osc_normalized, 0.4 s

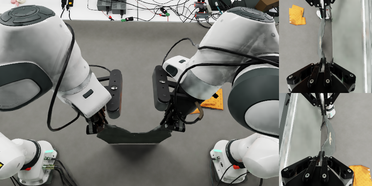R 60 -90 508, -33 27 -91, 94 0 -34, 11. L 62 99 506, -25 -17 -95, -97 -1 26, 11. Camera -49 4 1023, 39 -3 -92, -1 -100 3

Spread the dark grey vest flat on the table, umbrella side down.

[0.005, 0.002, 0.000, 0.000, 0.000, 0.000, 1.00, -0.001, 0.002, 0.001, 0.000, 0.000, 0.000, 1.00]
